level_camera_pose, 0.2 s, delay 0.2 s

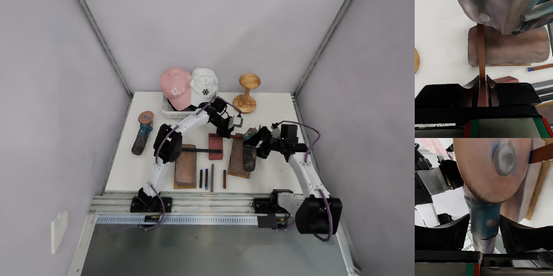R 194 786 417, -66 57 49, 51 82 -26, 70. L 111 866 531, 71 68 -16, -20 -2 -98, 14. Camera 964, -1 86 51, 100 1 0
R548696354434557549551582474070 L528717383571568484480498402014

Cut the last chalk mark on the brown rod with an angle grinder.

R549698353435561545551579467030 L528719383570569484479498402000
